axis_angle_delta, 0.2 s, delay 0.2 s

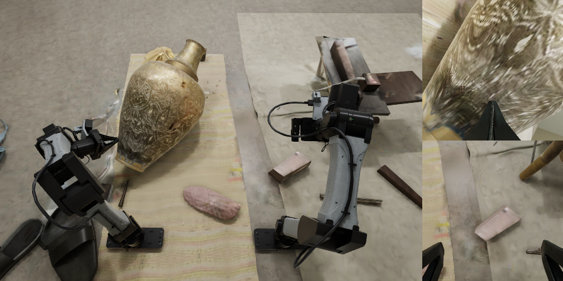R 271 -312 309, 47 -1 -88, -2 -100 0, 98. L 324 359 162, 57 -64 -52, 22 -49 84, 0. Camera -139 -10 950, 51 1 -86, 1 -100 0

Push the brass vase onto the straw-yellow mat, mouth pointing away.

right position: 0.0 0.0 0.0; gripper: 9.8
left position: 1.8 3.5 -4.1; rotation: -0.11 0.98 -0.15 7.4
